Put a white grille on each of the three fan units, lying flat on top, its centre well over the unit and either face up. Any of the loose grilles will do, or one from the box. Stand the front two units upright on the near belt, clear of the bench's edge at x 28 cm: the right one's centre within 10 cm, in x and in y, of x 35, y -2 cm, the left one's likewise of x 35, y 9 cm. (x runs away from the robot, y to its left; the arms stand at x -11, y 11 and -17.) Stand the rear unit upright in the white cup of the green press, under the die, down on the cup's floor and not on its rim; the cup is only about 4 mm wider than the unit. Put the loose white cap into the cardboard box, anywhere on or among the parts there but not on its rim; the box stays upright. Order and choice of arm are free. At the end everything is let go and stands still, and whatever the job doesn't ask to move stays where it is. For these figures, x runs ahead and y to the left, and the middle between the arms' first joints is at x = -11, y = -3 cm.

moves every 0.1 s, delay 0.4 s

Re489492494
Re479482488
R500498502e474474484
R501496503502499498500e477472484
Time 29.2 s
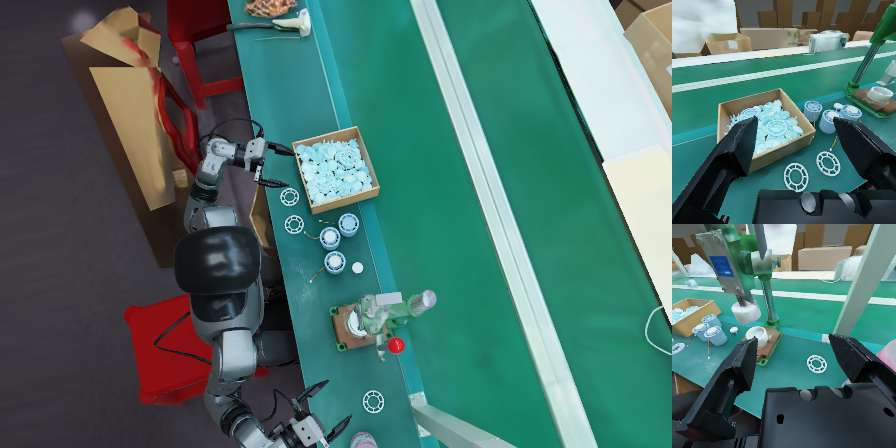C574 R501755230577523559560506420080e433762228 L471756364596525486486499401080e410766334

R501495503502499497500e480470484
R502495503502499497500e483468484
R502496501e486463482
R501498499e488459482
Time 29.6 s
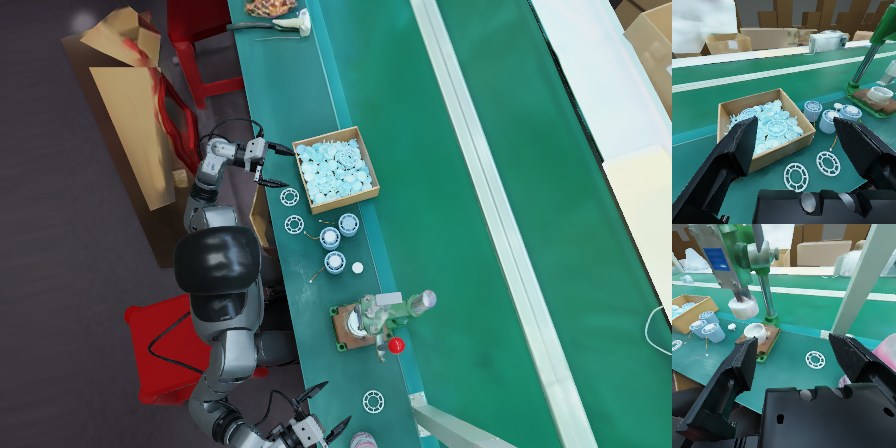C574 R501756230577527558559506420080e427756224 L471756364596525486486499401080e410766334

R500499498502502500500e491456482
R500500497502503500500e496453482
R500500497502503500500e501453483
R500500497502503501500e507453483
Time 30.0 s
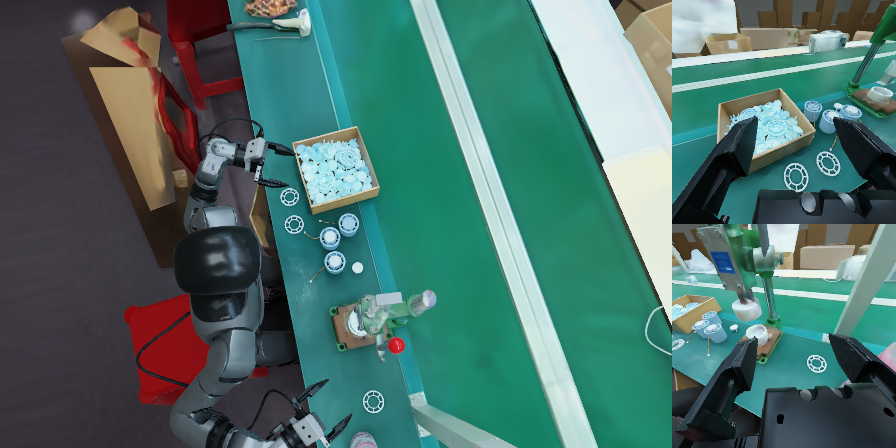C574 R501755231576525560561505421080e422746219 L471756364596525486486499401080e410766334

R500501496e513454484
R500501496e518455485
R500501496e521460488
R500502497
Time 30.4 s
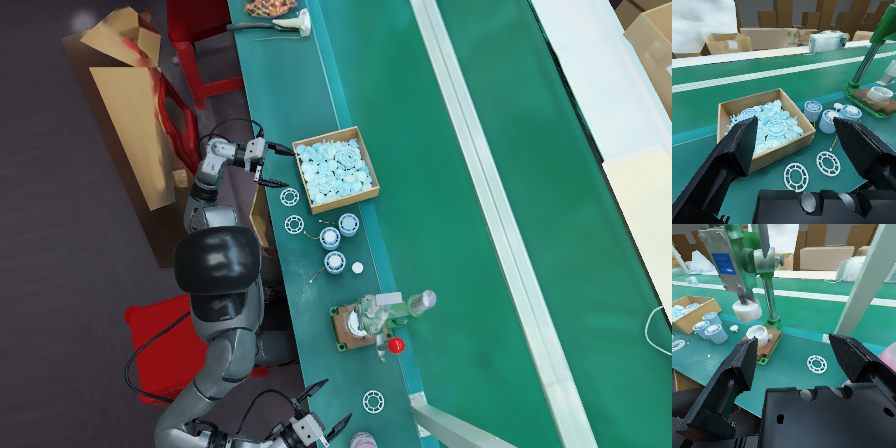C574 R501755231576524560561505421080e421733213 L471756364596525486486499401080e410766334

R500502497
R499503498
R499503499
R499502500
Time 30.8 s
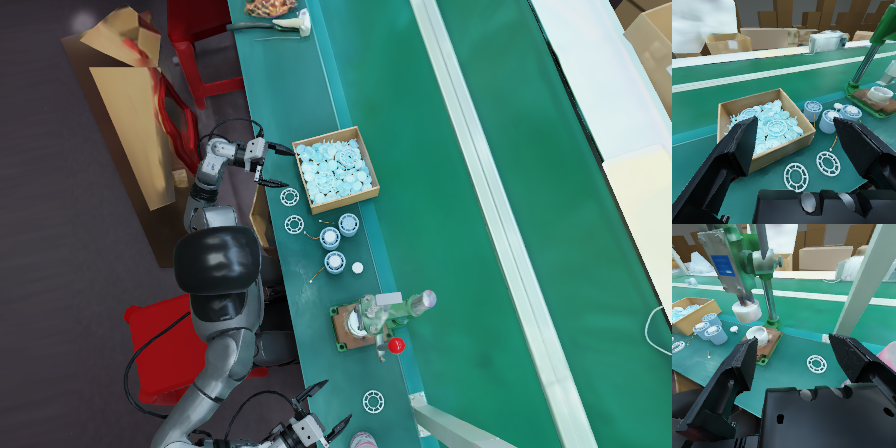C574 R501754230577524560560506420080e425722209 L471756364596525486486499401080e410766334

hold
hold
hold
hold
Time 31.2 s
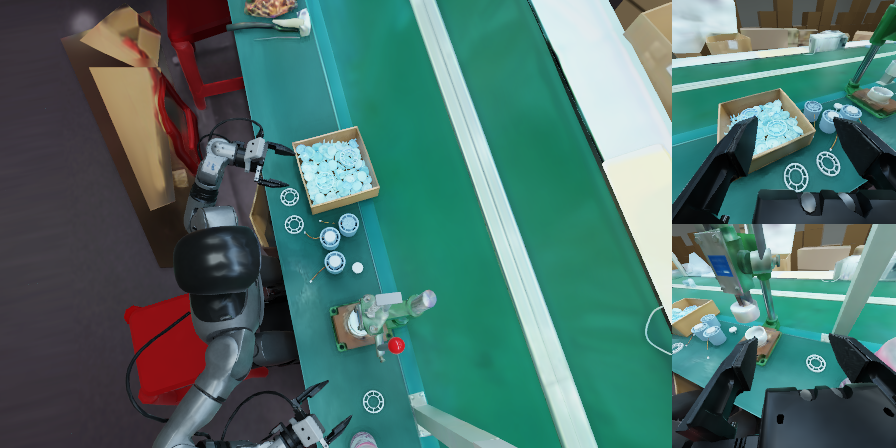C574 R501755230577524559559506420080e427719208 L471756364596525486486499401080e410766334

hold
R503505499499502501500
R506510499498505502500
R513521499496510504500
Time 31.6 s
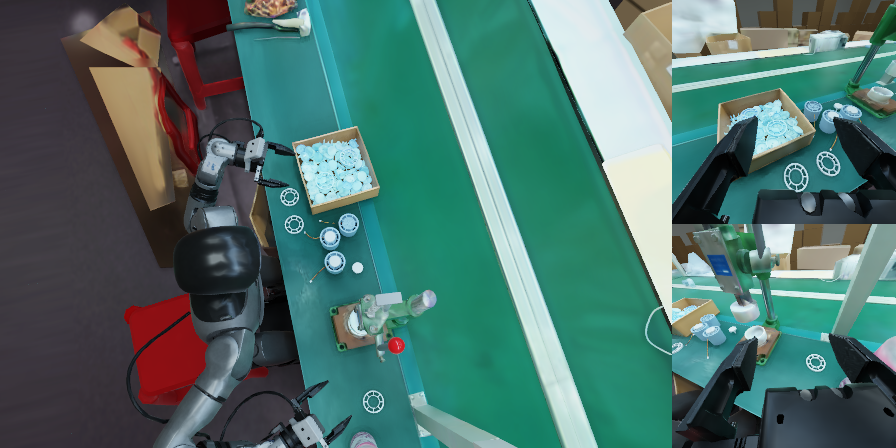C574 R501755230577524559559506420080e427718208 L471756364596525486486499401080e410766334

R517530500495513505500
R522538500494516507492
R523543498494519509492
R522545497494520512490
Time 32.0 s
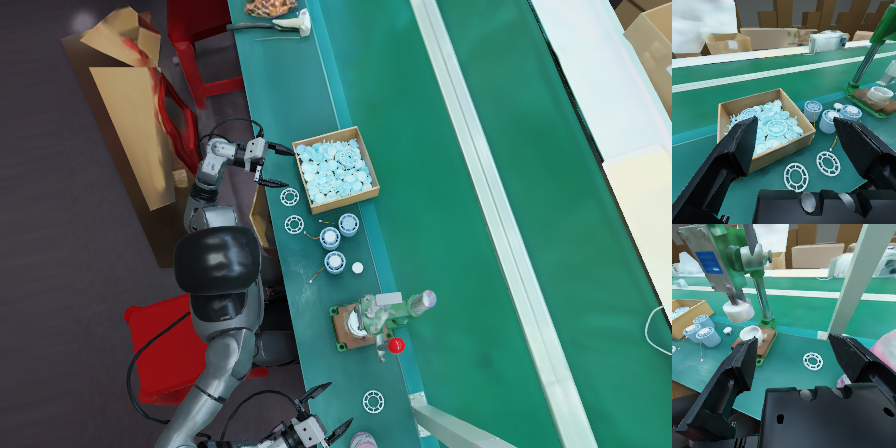C574 R503757228580526554554506416080e428719208 L471756364596525486486499401080e410766334

R520545496494521513493
R518544495494522515500
R516542494495522515500
R513539494497520515500
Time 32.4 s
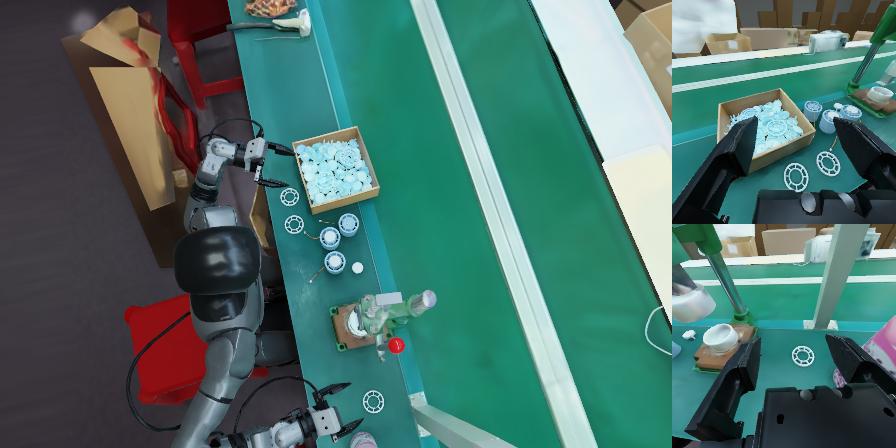C574 R512769227588535533534504406071e434726206 L471756364596525486486499401080e410766334

R511536493498519514500
R507531494499514511500
R505525496499509508500
R502513498499504504500
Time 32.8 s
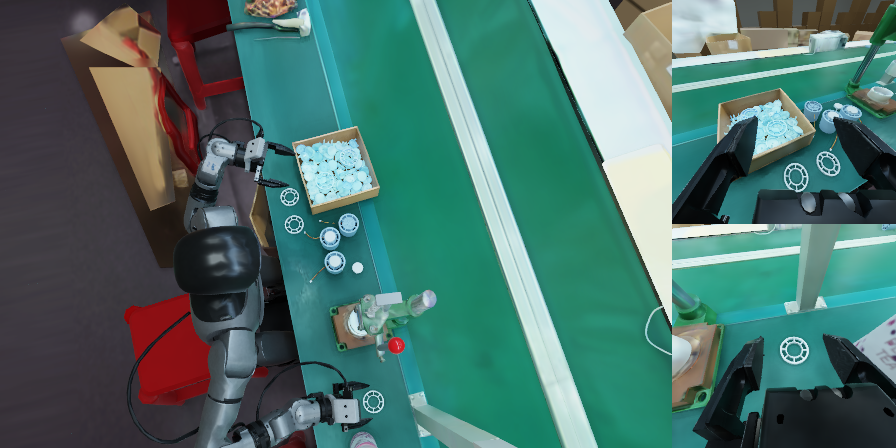C574 R520783225587549507506502400066e442736206 L471756364596525486486499401080e410766334

R502504501
R503498502
R503497503
R504496503
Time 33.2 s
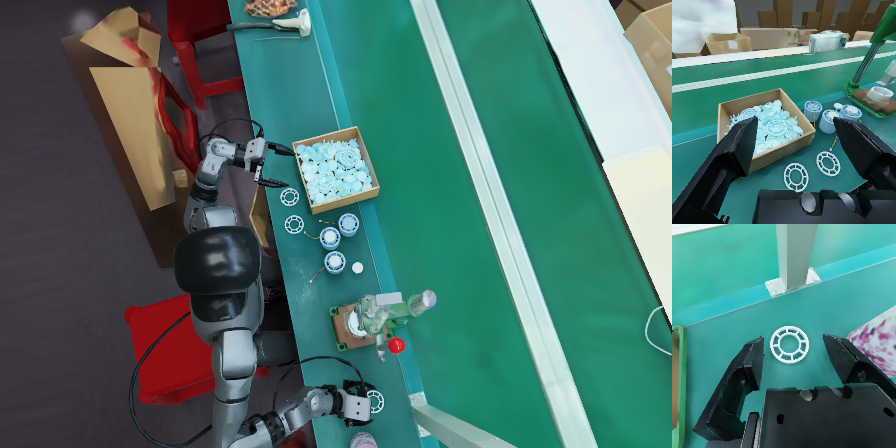C574 R522793223580560492489501401066e448744208 L471756364596525486486499401080e410766334

R504496504
R504496503
R503497502
R502498502
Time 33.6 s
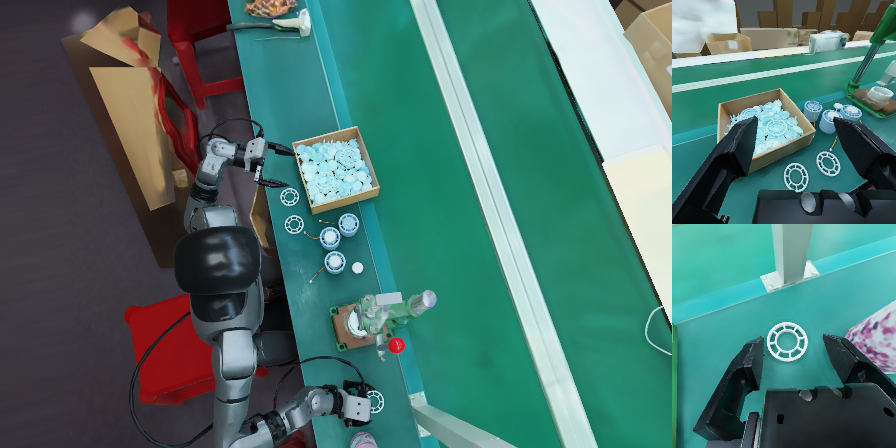C574 R522794222579561490487501401066e448745208 L471756364596525486486499401080e410766334

R501498501
hold
hold
hold
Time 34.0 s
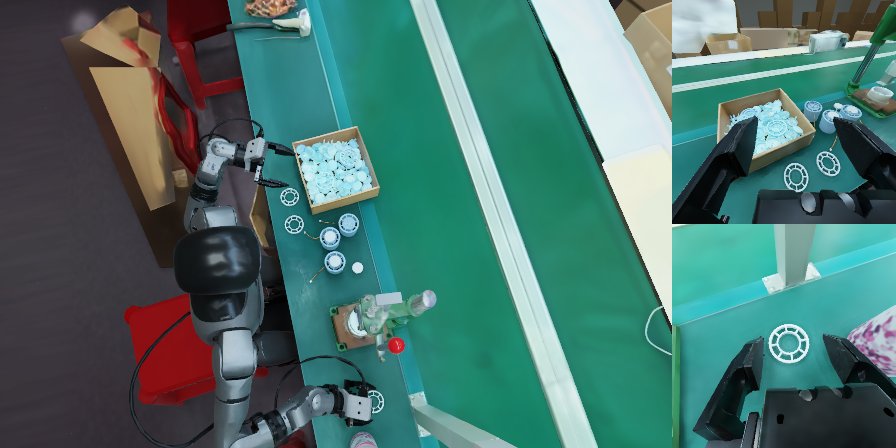C574 R523794223579560491488501401066e449745208 L471756364596525486486499401080e410766334

hold
R501504501
R502508502
R502513503
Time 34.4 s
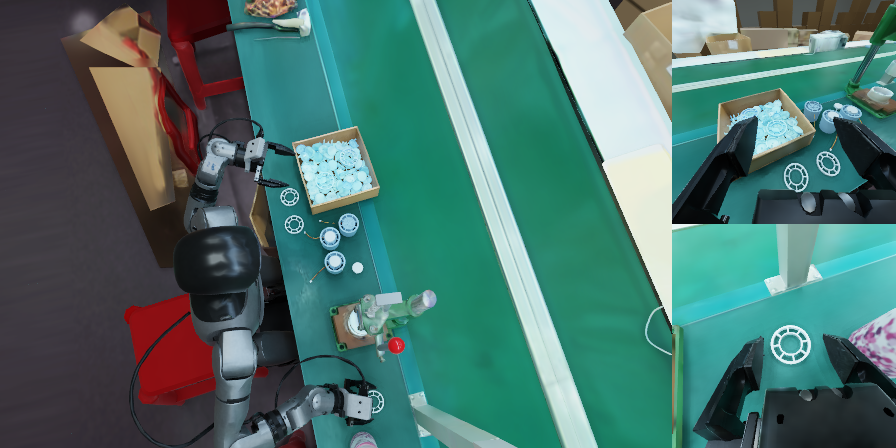C574 R523794223580560491488501401066e449745208 L471756364596525486486499401080e410766334

R501515502
R501513501
R500511500
R500507500
R500505500
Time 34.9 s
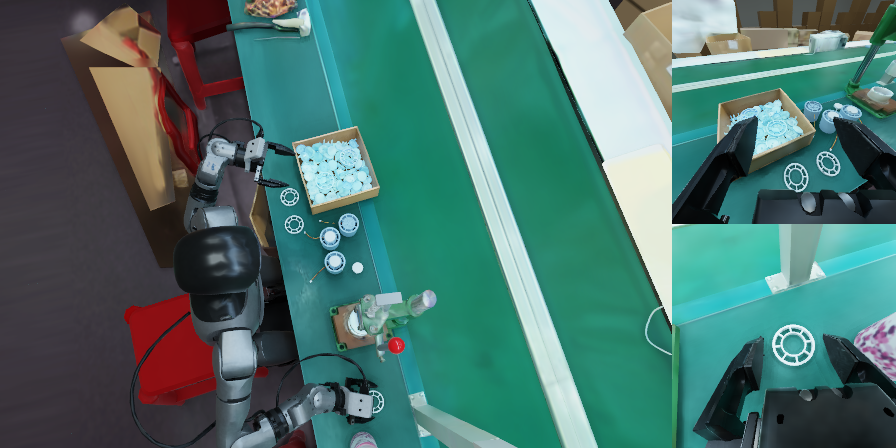C574 R524796224580560491488501401066e449747209 L471756364596525486486499401080e410766334

R499502501
R499501501
R499501501500500501476
R499501501500500501476
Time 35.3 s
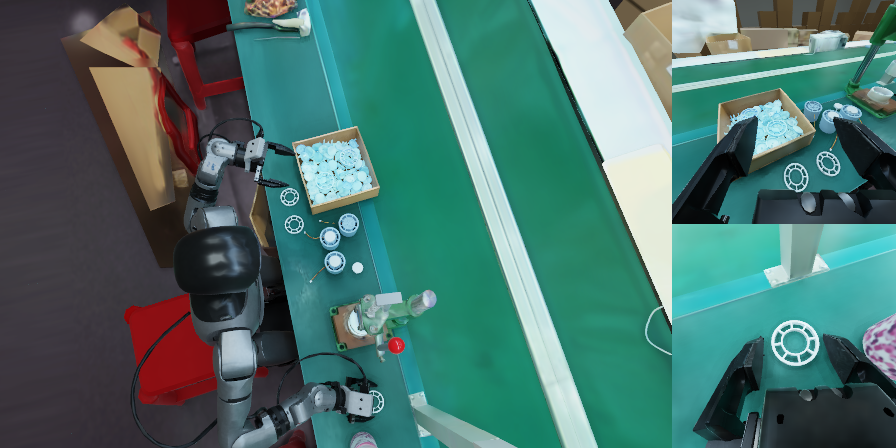C574 R524799224580559491488501401066e450749211 L471756364596525486486499401080e410766334

R499501501500500501487
R499501502500500501492
R499501501501500501492
R499501502501500500491
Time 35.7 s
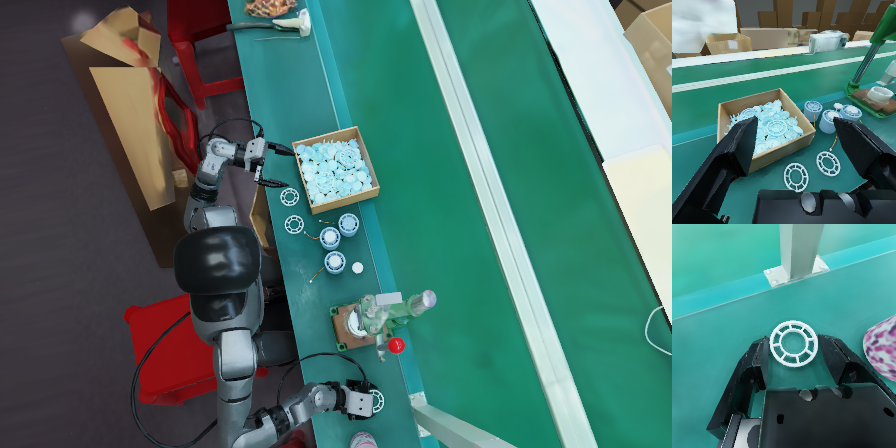C574 R524799224580559491488500401053e450749211 L471756364596525486486499401080e410766334

hold
hold
hold
hold
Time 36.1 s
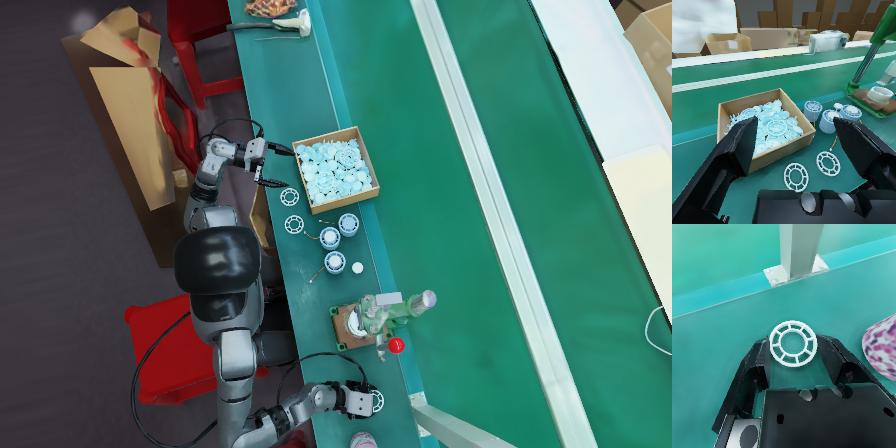C574 R524799224580560491488500401051e450749211 L471756364596525486486499401080e410766334

R497493504500498501490
R494485507500495501490
R484475518500488500490
R477469529500483499490
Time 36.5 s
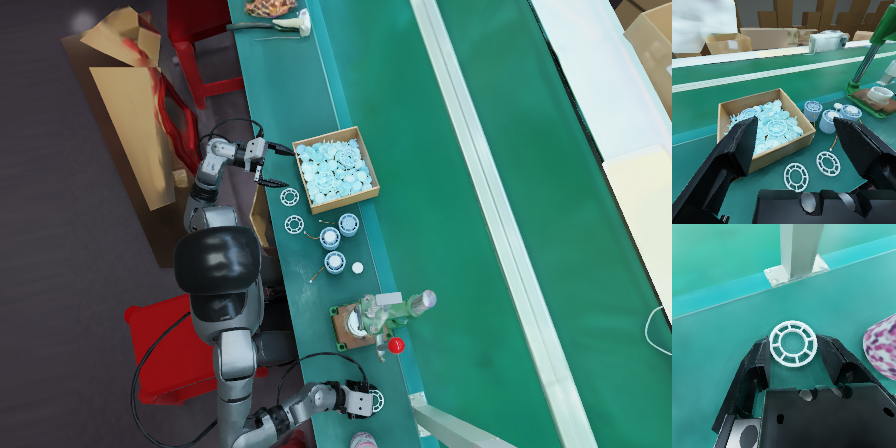C574 R524799224580559491488500401051e450748210 L471756364596525486486499401080e410766334

R471469542501476498490
R471470549502473498490
R471476552501471497490
R472480554501470497490
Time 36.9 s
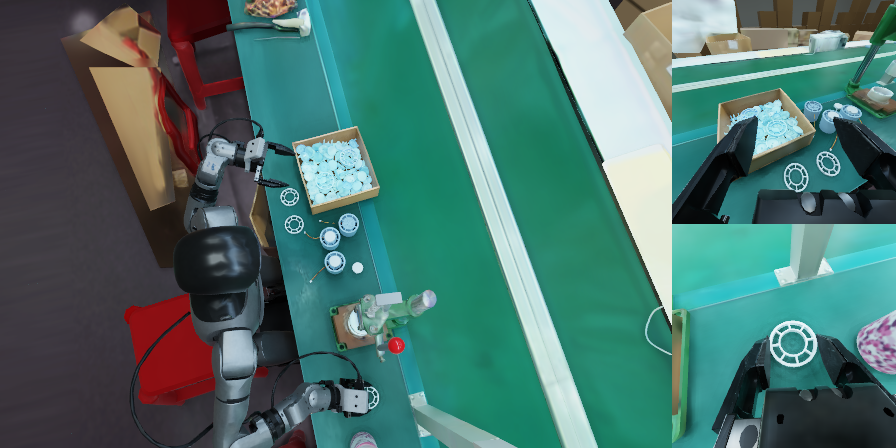C574 R519794228579561497497499400051e448743208 L471756364596525486486499401080e410766334

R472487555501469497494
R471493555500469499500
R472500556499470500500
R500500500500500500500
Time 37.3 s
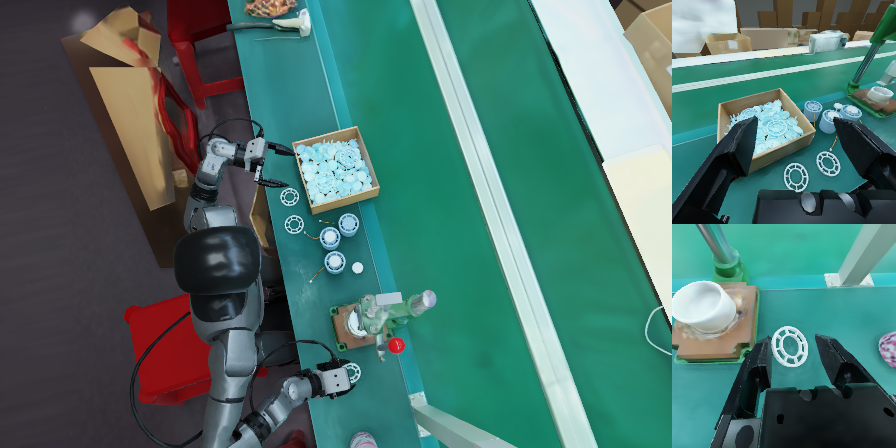C574 R508786244576561523529501404045e445734205 L471756364596525486486499401080e410766334

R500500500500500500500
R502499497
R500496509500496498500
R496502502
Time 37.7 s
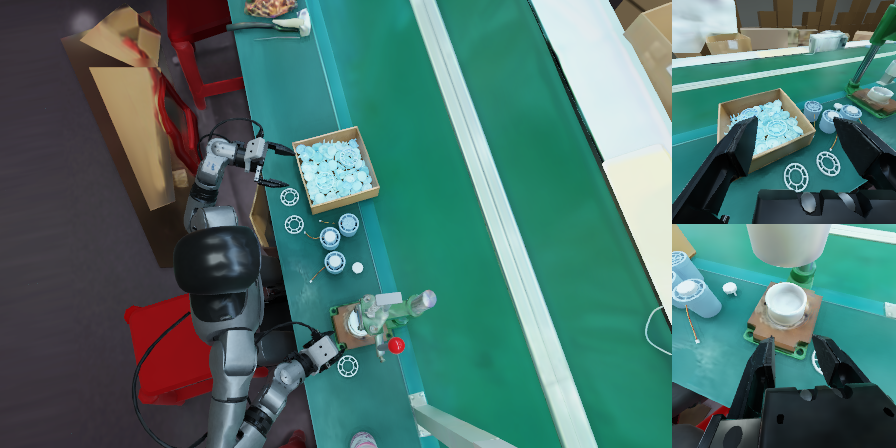C574 R501782262566558548559500419042e447733204 L471756364596525486486499401080e410766334

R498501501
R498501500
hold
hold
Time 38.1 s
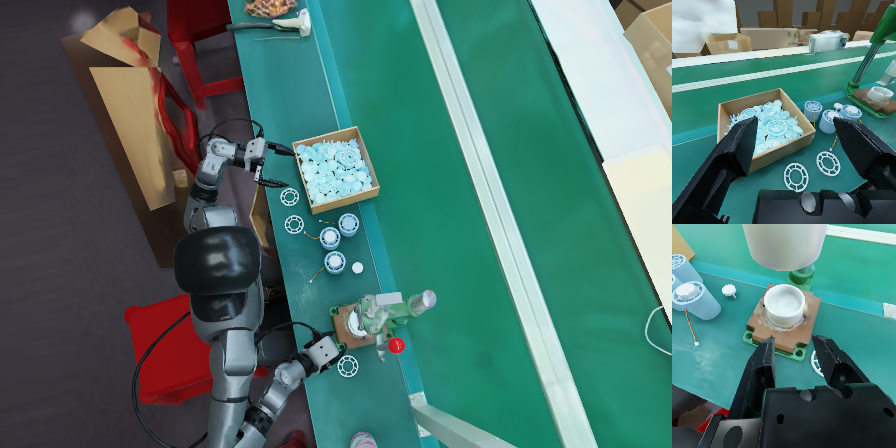C574 R501782261567558547558501418042e447733204 L471756364596525486486499401080e410766334

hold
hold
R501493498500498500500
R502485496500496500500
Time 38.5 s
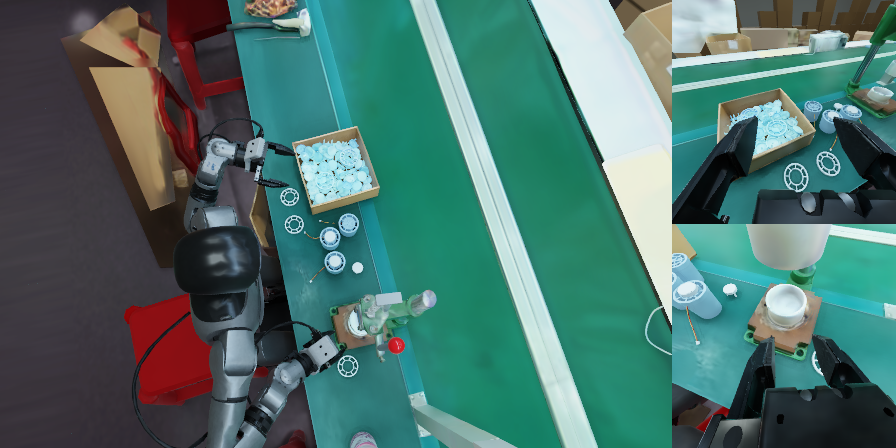C574 R501782261566558547558500419042e448733204 L471756364596525486486499401080e410766334

R506484489502490500500
R511485484503485499500
R517500475502484499514
R520511472501484499514
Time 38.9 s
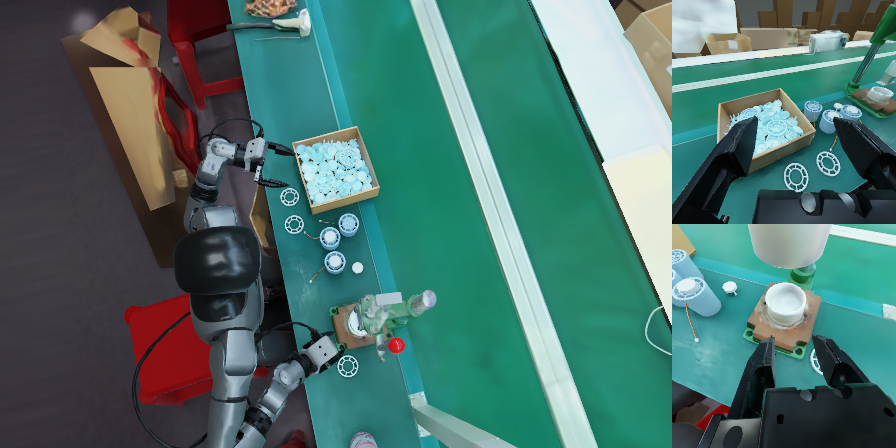C574 R501781260565559548560499420042e448731204 L471756364596525486486499401080e410766334

R516524472500483499517
R508534473498482501511
R502533478497485502506
R499530482497490503500
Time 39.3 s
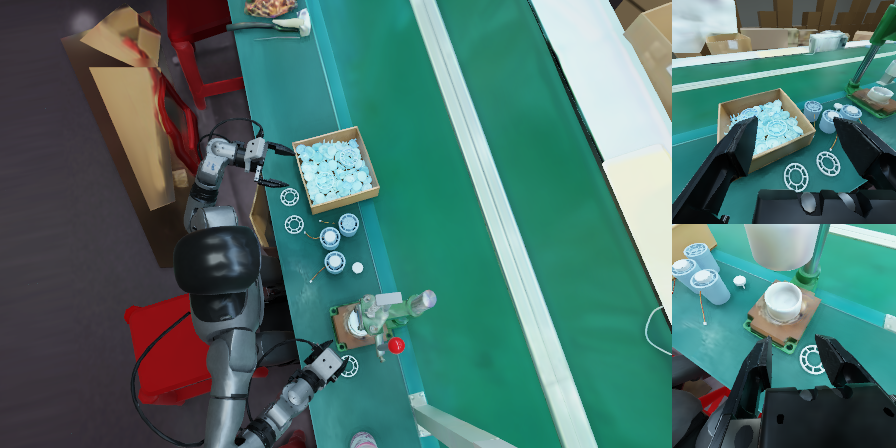C574 R503779255554559560573501432051e450723204 L471756364596525486486499401080e410766334

R499517488498495502500
R501508493
R502501496
R504499497
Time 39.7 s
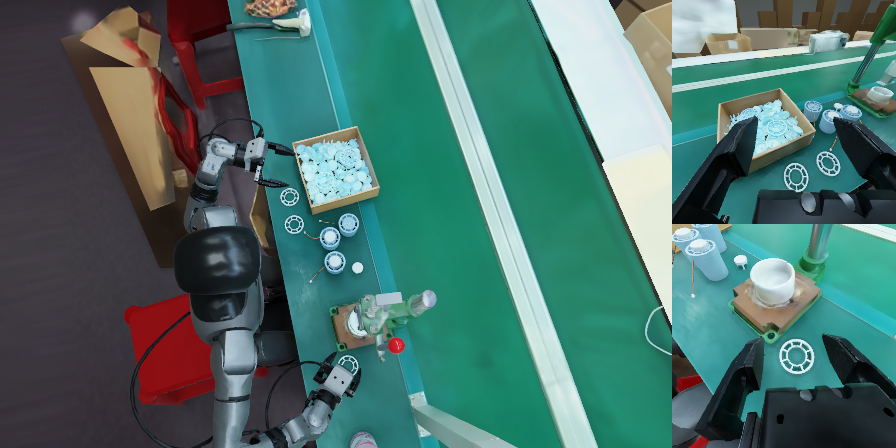C574 R506788248541558570586501449065e452732204 L471756364596525486486499401080e410766334

R504498497
R504498497
R504498498
R504498498
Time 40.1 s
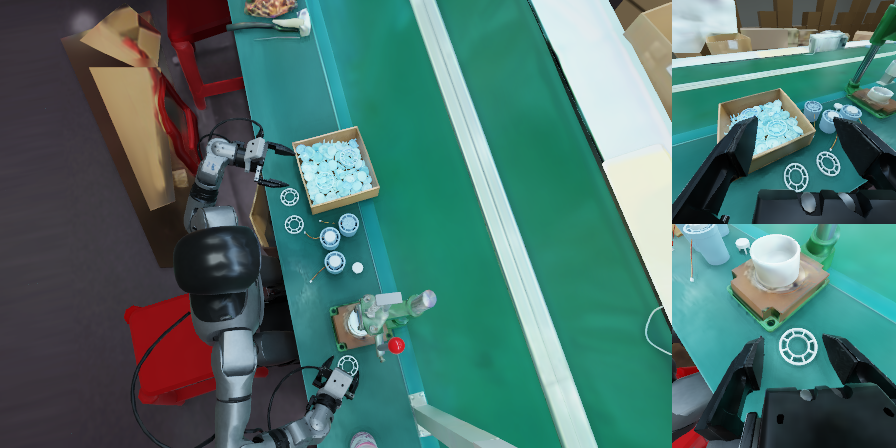C574 R505792247537560571588503452065e452735205 L471756364596525486486499401080e410766334

R503498499
hold
hold
hold
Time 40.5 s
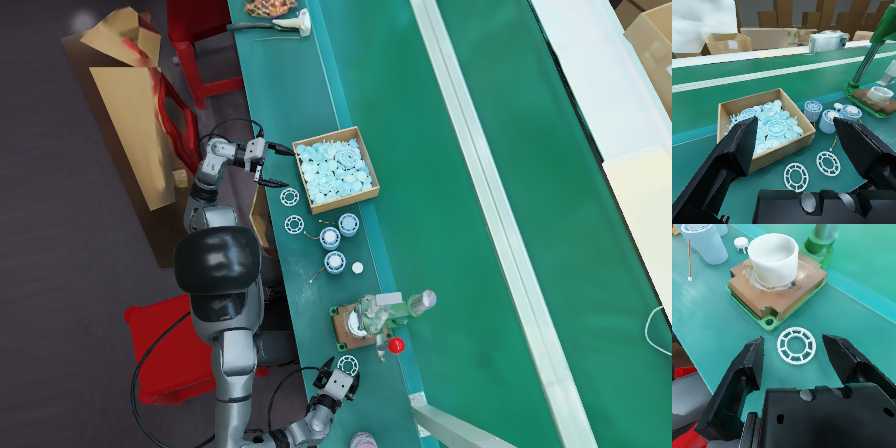C574 R505792246538560570587502452065e452735205 L471756364596525486486499401080e410766334

R501506500500499500500
R502512500501498499500
R501518500500497500500
R498522499499497501500
R497519498498498501500
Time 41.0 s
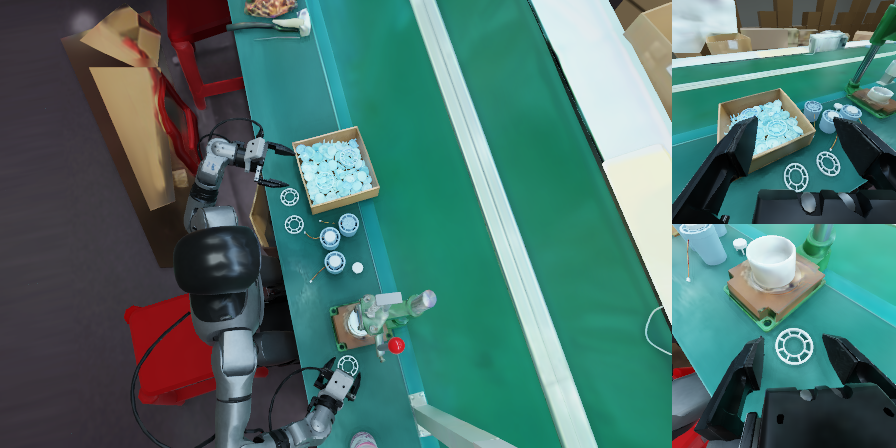C574 R506792246538560571587501451065e452735205 L471756364596525486486499401080e410766334

R496516498
R496511499
R497507500
R497504500
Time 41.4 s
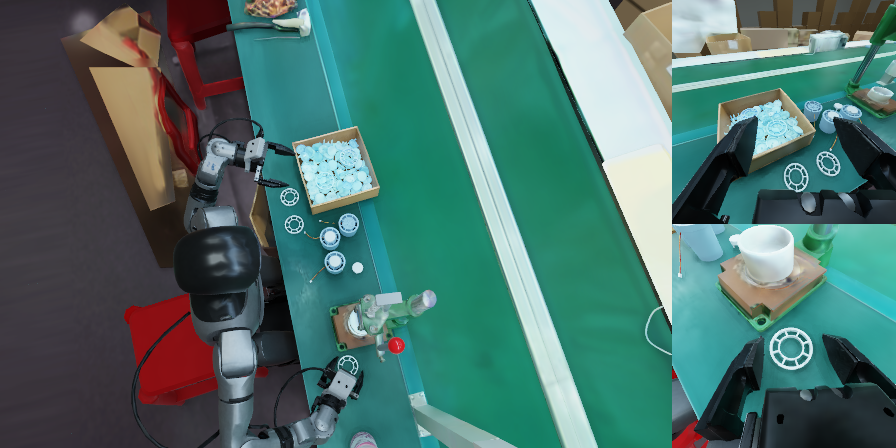C574 R508796247538558572588501453065e453741207 L471756364596525486486499401080e410766334

R497503500
R497503500499499501476
R497503500499499501476
R497503500499499501487
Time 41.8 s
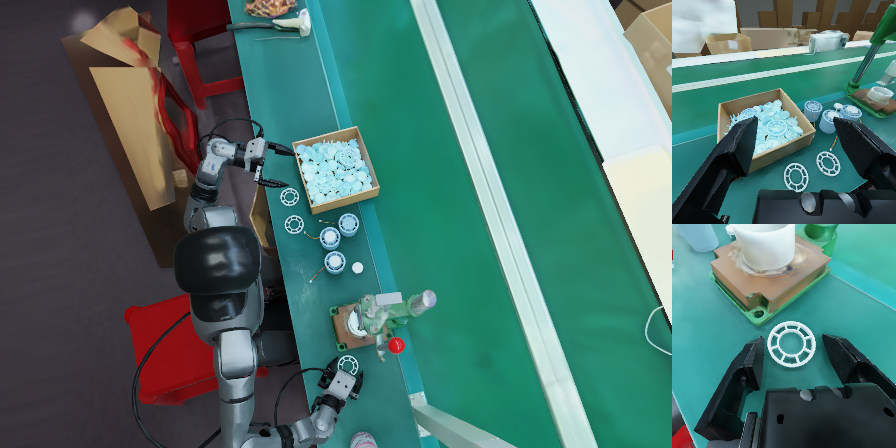C574 R508799246538558572588501453065e454743208 L471756364596525486486499401080e410766334

R497502500499499501491
R497502500500499501491
R497502500500499501491
R498502500
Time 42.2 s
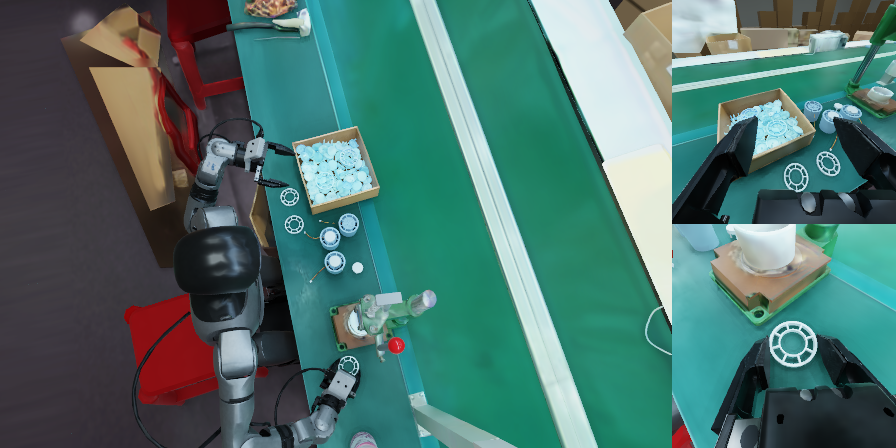C574 R508799246538558572589500454051e454743208 L471756364596525486486499401080e410766334

R498502500
R498502500
R499502500
R499502499
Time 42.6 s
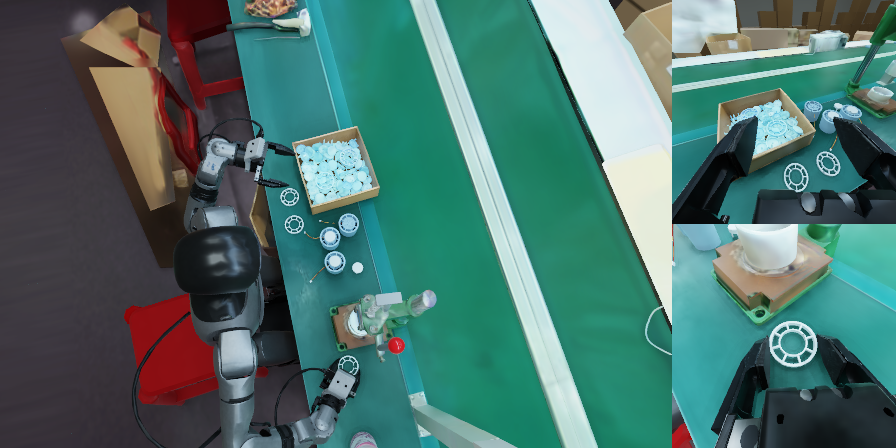C574 R507799246537558572589500454051e454743208 L471756364596525486486499401080e410766334

R499501499
R499493500
R499484500
R497466505
R499450511502500498490
R495446533504498495490
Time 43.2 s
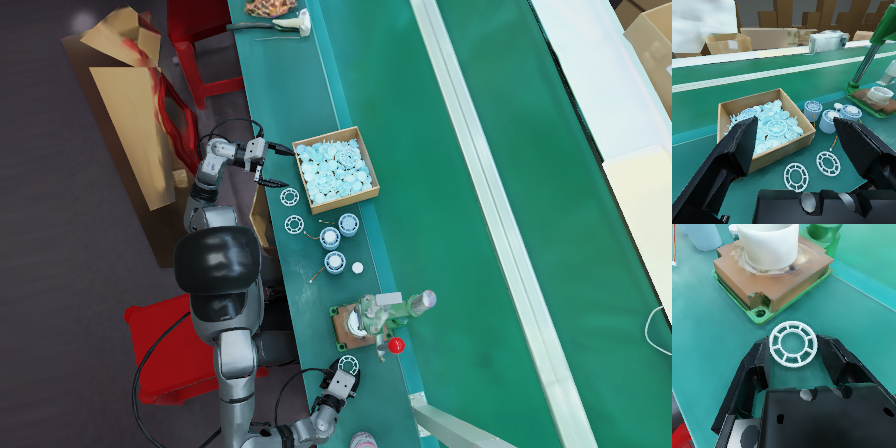C574 R507799246536558573589500455051e454742207 L471756364596525486486499401080e410766334

R489453550505498495490
R485465565505499495490
R485472571504500495490
R488482571504500497490
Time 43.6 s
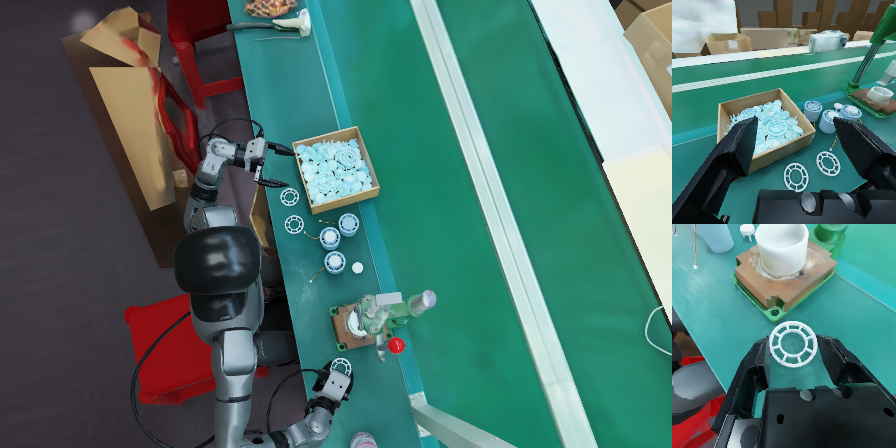C574 R502791246532564570590503456051e453733204 L471756364596525486486499401080e410766334

R487491566
R491500563501501502490
R492505562499501503490
R496507557497500504490
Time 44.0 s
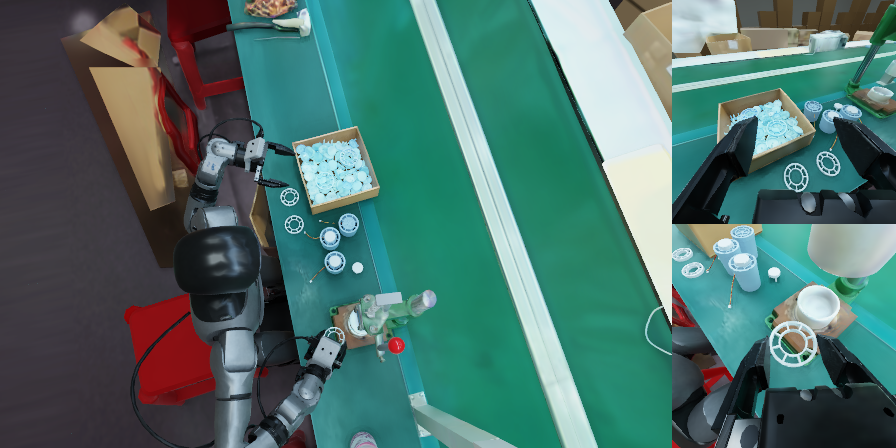C574 R498781267535560572590500457051e456729205 L471756364596525486486499401080e410766334

R499508550496500503490
R503507535497501502490
R505504526
R505500513
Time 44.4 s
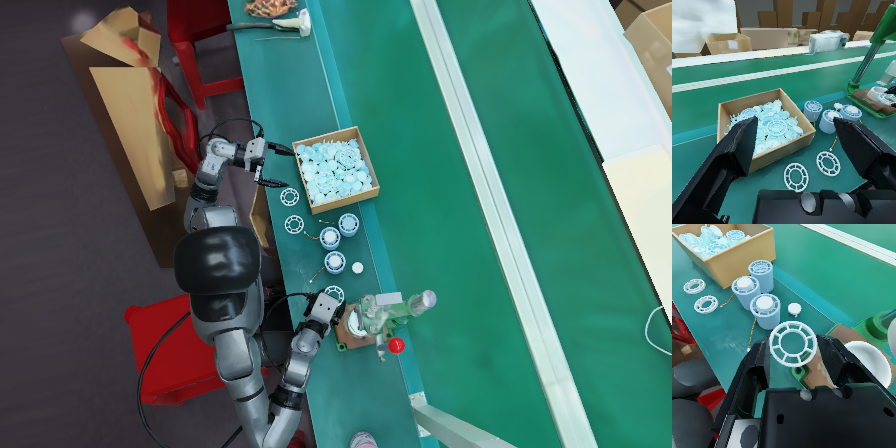C574 R497778292536557574590500456051e467748214 L471756364596525486486499401080e410766334

R504496507
R503494503
R502492504
R502491504
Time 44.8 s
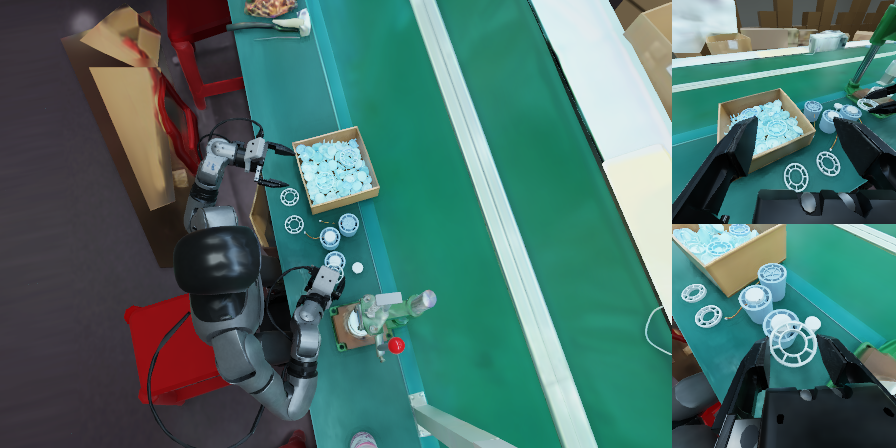C574 R497782304534561572590501456051e476757228 L471756364596525486486499401080e410766334

R502491504
R502492504
R502493503
R501496502
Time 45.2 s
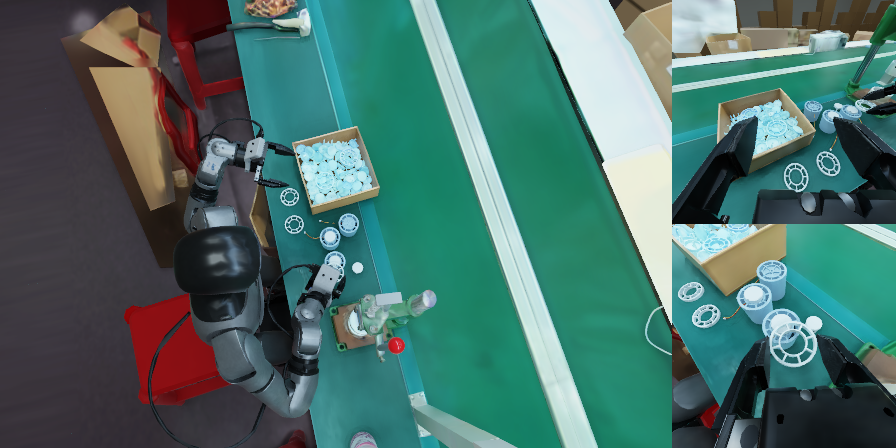C574 R498783304534562571590501456051e476758229 L471756364596525486486499401080e410766334

R500498501
hold
hold
hold
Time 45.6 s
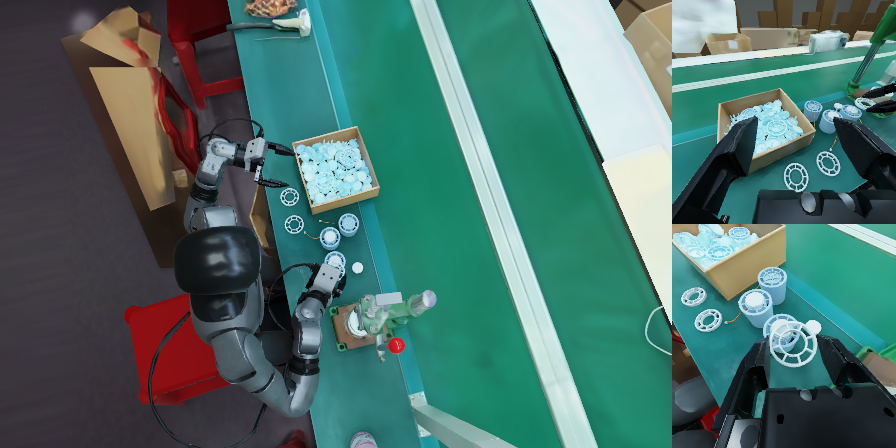C574 R498781305535560572590501456051e477757229 L471756364596525486486499401080e410766334

R500501506
R500502512
R500506515
R501511513
R502514509
R502515506
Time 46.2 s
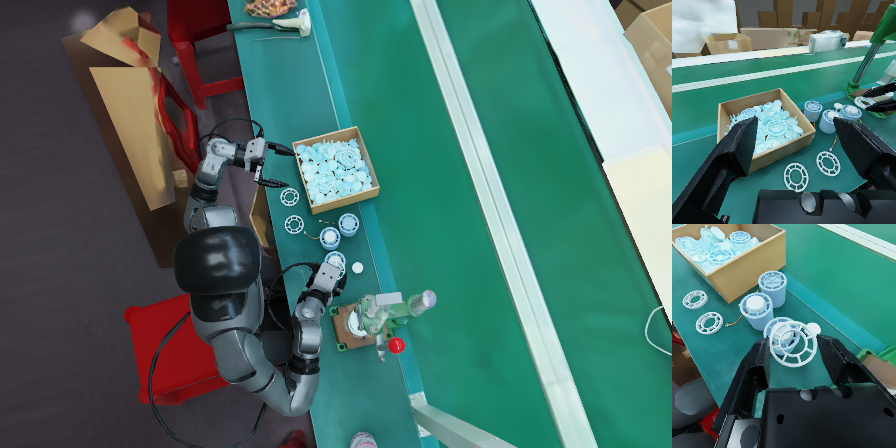C574 R498780307535558573590501456051e477758230 L471756364596525486486499401080e410766334

R502513503
R501511502
R501508500
R500507499
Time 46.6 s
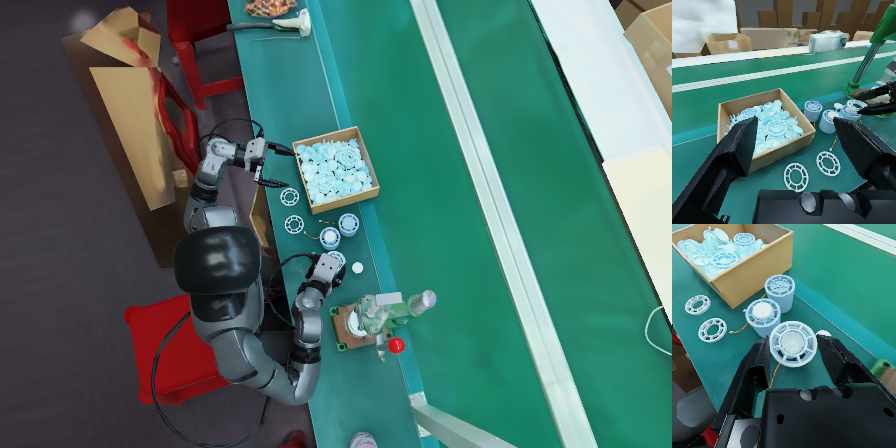C574 R498782312535559573590502456051e478760235 L471756364596525486486499401080e410766334

R499505499499500501517
R499504499499500500517
R500504499499500500512
R500503499
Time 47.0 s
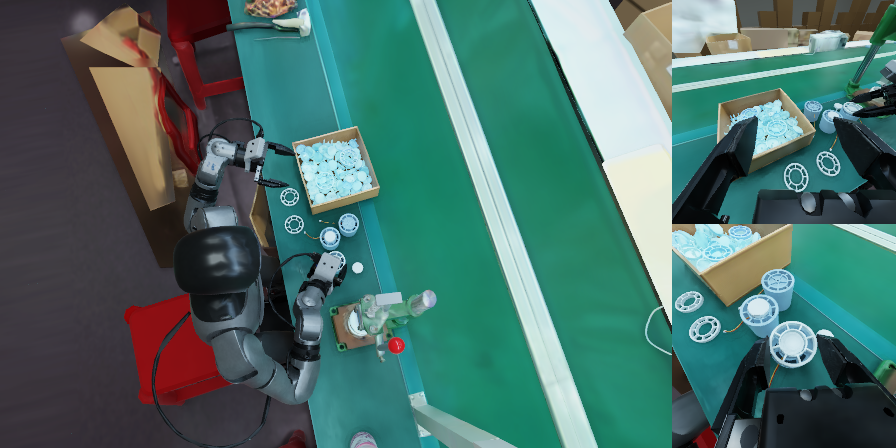C574 R499785312535559573590501456051e478760236 L471756364596525486486499401080e410766334

R500503499
hold
hold
hold
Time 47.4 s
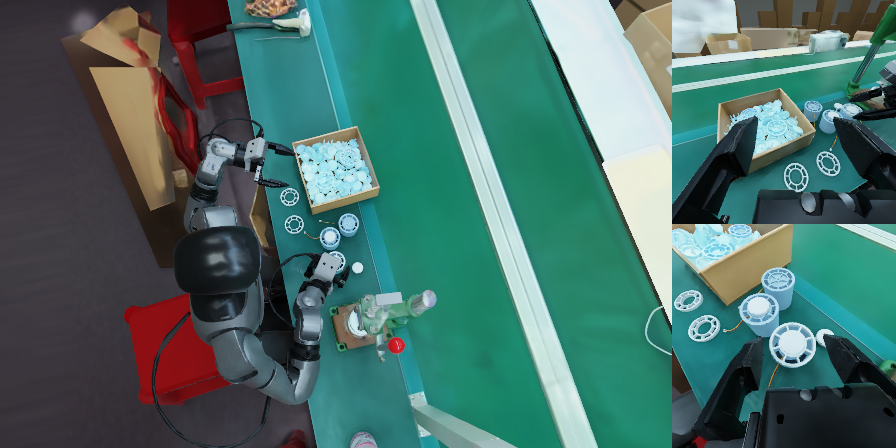C574 R498785312535559572590501456068e477760236 L471756364596525486486499401080e410766334

hold
hold
hold
R500504502505500497500
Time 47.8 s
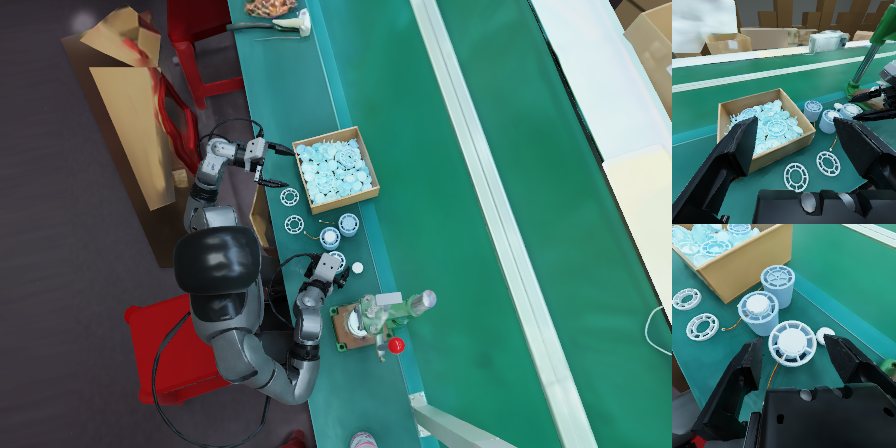C574 R498786312535560572590500456068e477761235 L471756364596525486486499401080e410766334

R500509503511501494500
R501511504513501493500
R502510504511500493500
R501508503507499495500
R500507501503499497500
R500504501
R499503501
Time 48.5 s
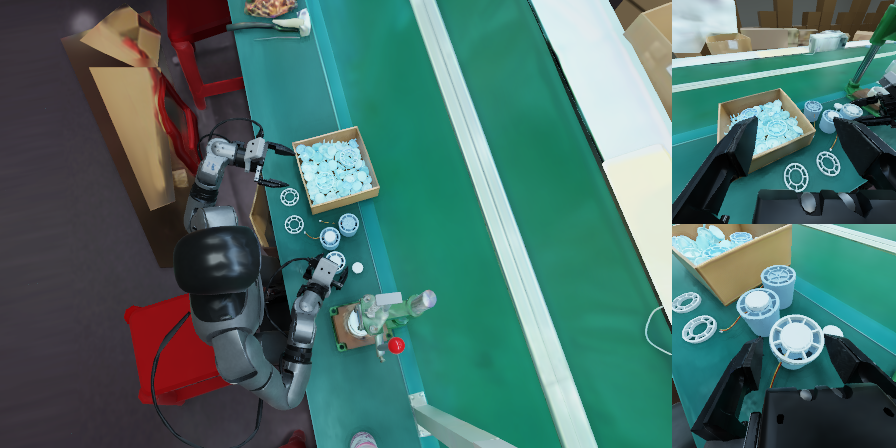C574 R498790313538550578589502455068e472762233 L471756364596525486486499401080e410766334

R499502501500500500472
R499501500501500500472
R499500501501500500484
R499499501500500500487
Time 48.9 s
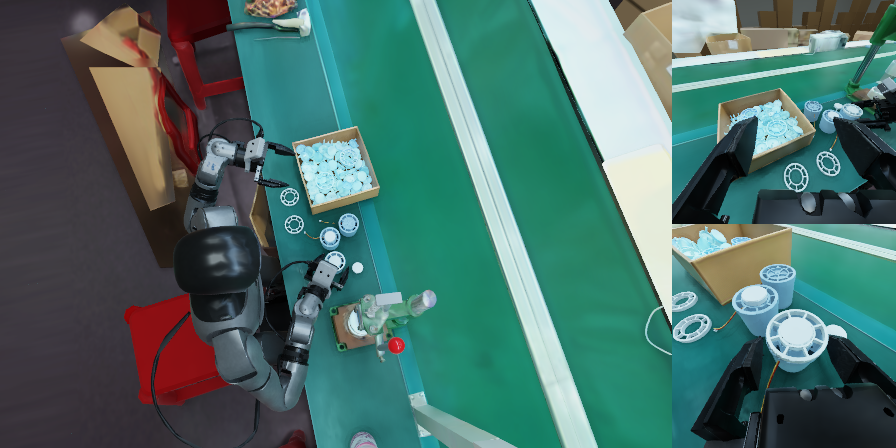C574 R499792313540546580589500455068e470763232 L471756364596525486486499401080e410766334

R499500500500500500487
R498500500500499500487
hold
hold
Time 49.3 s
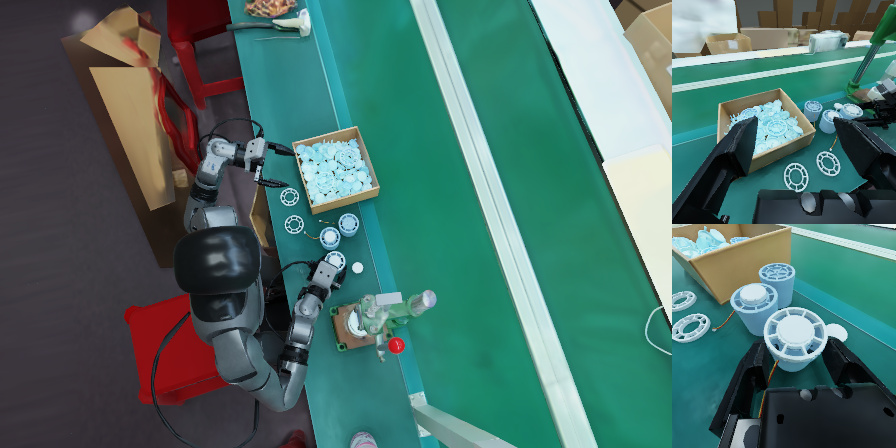C574 R499793313540545580589501455053e469763232 L471756364596525486486499401080e410766334

R499499501
hold
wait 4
R500491500
R501482500
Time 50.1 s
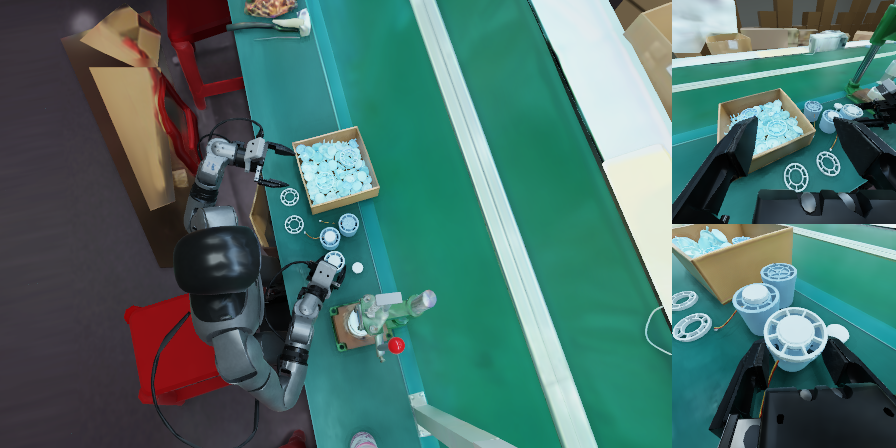C574 R498793313539545580590501456053e470763232 L471756364596525486486499401080e410766334

R516477502500506500490
R530478504500511500490
R548482505500518501490
R560485505500523501490
R565492502499529501490
R563496500498531501490
